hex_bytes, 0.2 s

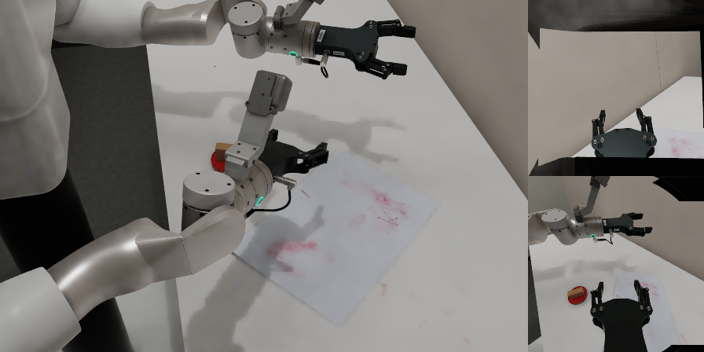R 51 591 649, 45 34 83, 89 -7 -45, 72. L 219 515 780, 95 -6 -31, -29 23 -93, 72. Camera 724, 0 71 70, 100 0 0

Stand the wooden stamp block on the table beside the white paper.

7BC6A582491A7837C4000800800800800800800000
